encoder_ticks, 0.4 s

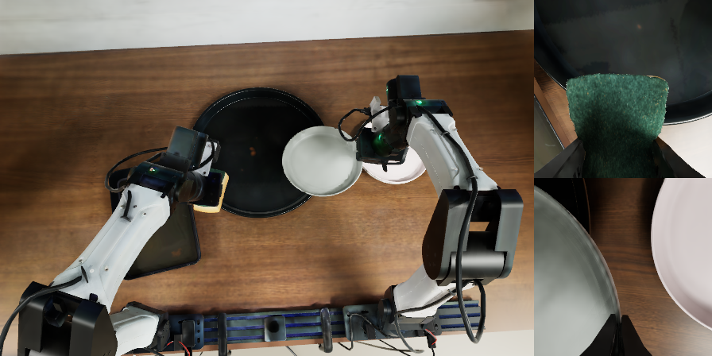R joints -3 101 73 -55 -13 3, 353 -220 102, 14 23 -96, -6 -97 -24, 3. L joints -21 81 56 -45 5 -9, 284 124 125, 28 -21 -94, -22 -96 15, 40. Camera -4 13 929, 36 -2 -93, -5 -100 0
2016,3196,2882,1424,1895,2077,3,1809,2966,2687,1534,2109,1946,40

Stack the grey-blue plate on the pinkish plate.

1899,3208,2862,1453,1862,2008,0,1867,2890,2594,1575,2028,1902,0
